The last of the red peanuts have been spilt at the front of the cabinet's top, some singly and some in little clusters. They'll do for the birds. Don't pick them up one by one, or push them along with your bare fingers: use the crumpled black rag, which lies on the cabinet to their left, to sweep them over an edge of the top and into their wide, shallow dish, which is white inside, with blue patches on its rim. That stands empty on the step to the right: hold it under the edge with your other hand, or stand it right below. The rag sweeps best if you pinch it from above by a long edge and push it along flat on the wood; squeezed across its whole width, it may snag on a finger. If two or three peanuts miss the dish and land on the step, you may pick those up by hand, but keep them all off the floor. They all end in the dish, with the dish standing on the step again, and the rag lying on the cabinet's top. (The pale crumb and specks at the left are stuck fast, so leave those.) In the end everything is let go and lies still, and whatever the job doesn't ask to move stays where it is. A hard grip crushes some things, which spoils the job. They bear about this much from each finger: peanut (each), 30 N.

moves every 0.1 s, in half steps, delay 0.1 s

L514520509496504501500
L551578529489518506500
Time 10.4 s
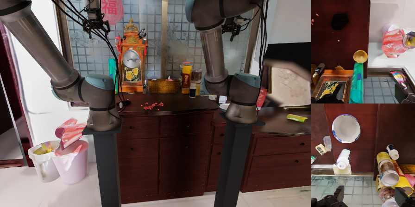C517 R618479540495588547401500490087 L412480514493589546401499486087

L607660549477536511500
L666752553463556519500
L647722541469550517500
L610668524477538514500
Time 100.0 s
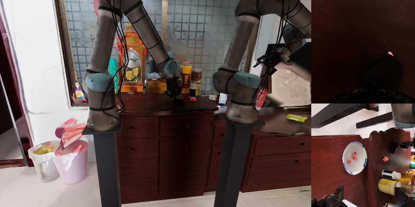C517 R680531535426567506433426506088 L534578514521597506593478529009

L456498521500504500491
L463500519
L466500522
L469500522500504500491
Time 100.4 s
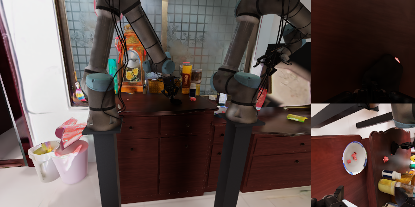C517 R680531535426567506433426506088 L529578517521597506594478527009

L470500524
L471500525
L474498525
L480498522
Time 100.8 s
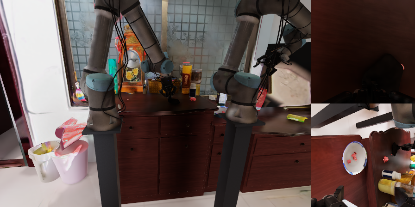C517 R680531535426567506433426506088 L526578519521597506594478526009

L483500520
L486500520
L487500518500502500491
L487500518
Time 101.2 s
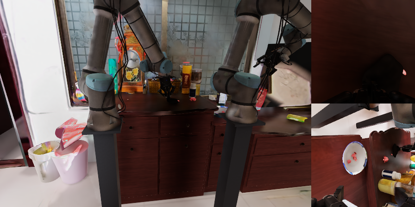C517 R680531535426567506433426506088 L524578522521597506594478526009

L489500517
L490500515
L491500514
L493500513
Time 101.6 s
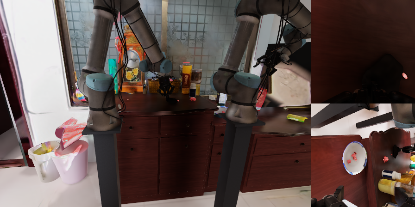C517 R680531535426567506433426506088 L523578524521598506594478525009

L493500513
L493498510
L493498510
L493498510
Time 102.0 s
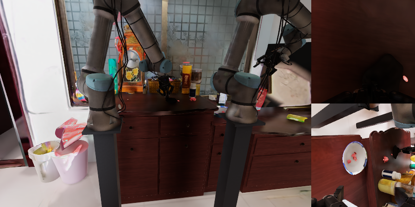C517 R680531535426567506433426506088 L522578525521598506594478525009

L494500508
L494500508
L494500508
L494500508
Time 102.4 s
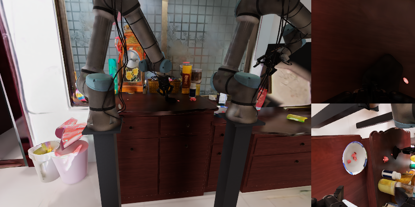C517 R680531535426567506433426506088 L522578526521598506594478525009

L494500508
L494500508
L494500508
L494500508
